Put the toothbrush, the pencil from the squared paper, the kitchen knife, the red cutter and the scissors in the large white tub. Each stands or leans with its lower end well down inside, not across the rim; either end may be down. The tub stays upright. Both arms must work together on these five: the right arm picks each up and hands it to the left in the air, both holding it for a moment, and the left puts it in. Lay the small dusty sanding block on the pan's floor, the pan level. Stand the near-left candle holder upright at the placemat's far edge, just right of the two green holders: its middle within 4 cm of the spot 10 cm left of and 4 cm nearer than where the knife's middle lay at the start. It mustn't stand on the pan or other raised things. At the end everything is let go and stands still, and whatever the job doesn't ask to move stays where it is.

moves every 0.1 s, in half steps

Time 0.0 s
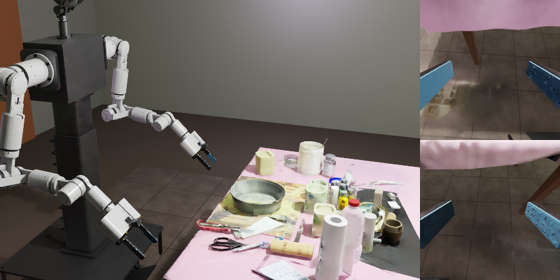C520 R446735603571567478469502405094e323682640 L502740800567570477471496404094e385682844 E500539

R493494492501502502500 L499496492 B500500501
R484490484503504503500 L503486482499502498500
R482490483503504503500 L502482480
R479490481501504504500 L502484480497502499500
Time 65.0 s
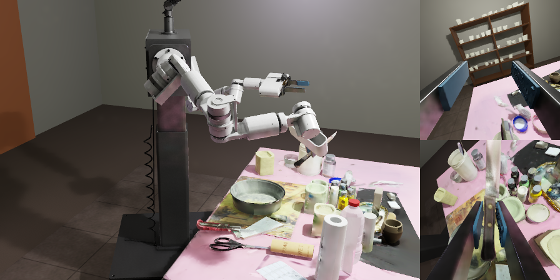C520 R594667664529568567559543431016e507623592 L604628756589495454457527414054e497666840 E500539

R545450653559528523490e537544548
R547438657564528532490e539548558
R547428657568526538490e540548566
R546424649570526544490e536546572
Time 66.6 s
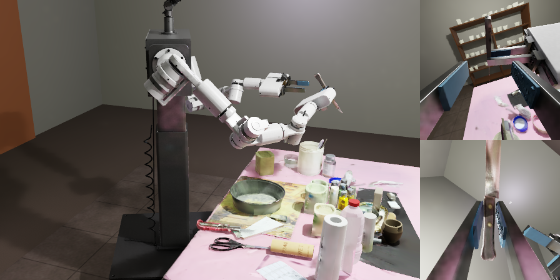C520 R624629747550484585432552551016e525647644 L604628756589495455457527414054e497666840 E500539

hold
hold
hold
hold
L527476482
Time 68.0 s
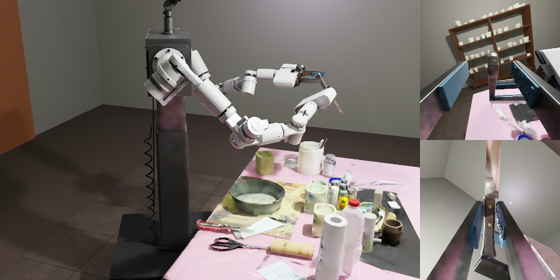C520 R624629747550484585431552551016e525647644 L618617747589495454457527414048e511652833 E500539

L500500500502500500460
L500500500500500500460
L500500500500500500471
L500500500500500500484
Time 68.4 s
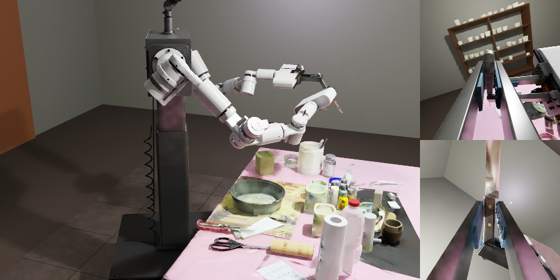C520 R624628747550484585431552551016e525647644 L618617746589496454457527414009e511652833 E500539

L500500500500500500492
L500500500500500500492
L500500500500500500492
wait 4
R500500500500500500540
R500500500502500500540
R500500500500500500536
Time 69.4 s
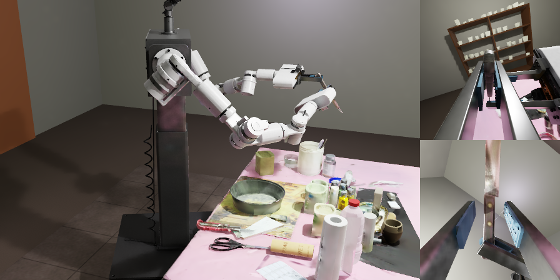C520 R623628748550483585431552551043e525648645 L618617746589496454457527414009e511652833 E500539

R500500500500500500523
R500498500500500500510e496506508
hold
hold
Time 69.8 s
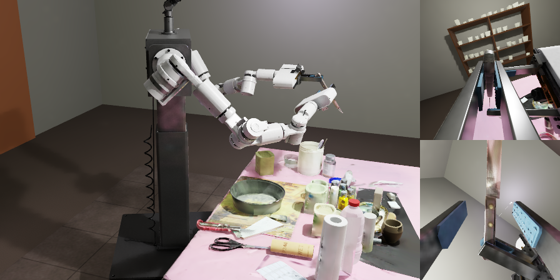C520 R624628747551484585431552551060e525648645 L618617746589496454457527414009e511652833 E500539

hold
hold
hold
hold
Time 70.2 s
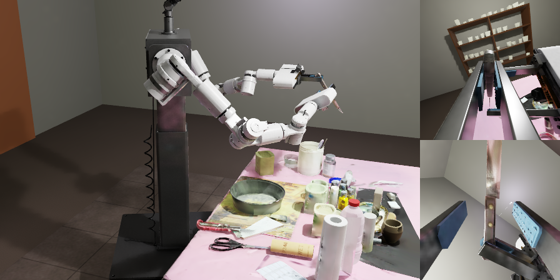C520 R624628747551484585432552551060e525648645 L618617746589496454457527414009e511652833 E500539

hold
R494504496498498498500e496504498
R477512485490494491500e491504477
R454528471481490483500e487500449
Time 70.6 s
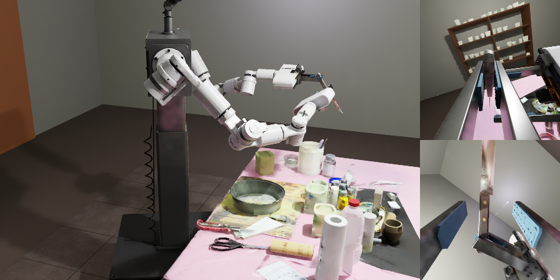C520 R620630746547486587432558545060e523648641 L618617747589496454457527414009e511652833 E500539

R433548454469484478500e481496423
R410574438457478477500e474492406
R388602423447472475500e463484392
R370630400439468478500e455472381
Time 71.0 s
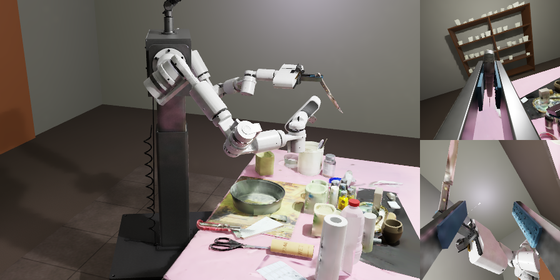C520 R598648732528511595440579509060e517645621 L618617747589496454457527414009e511652833 E500539

R355650375433464484500e445460378
R343666344425462489500e437448380
R335668314420462495500e431436386
R335656285420464501500e426426395
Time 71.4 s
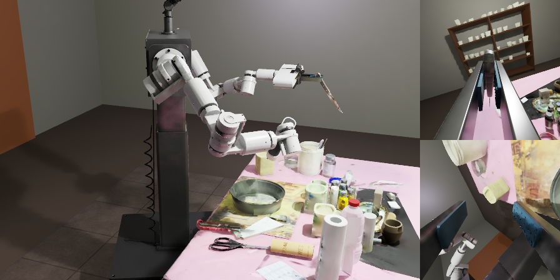C520 R562683696503561579452570448060e504634596 L618617747589496454457527414009e511652833 E500539

R338632262419468507500e425420409
R345598256421472511500e430416426
R358562263427476514500e438416440
R379530286437480514500e445424455
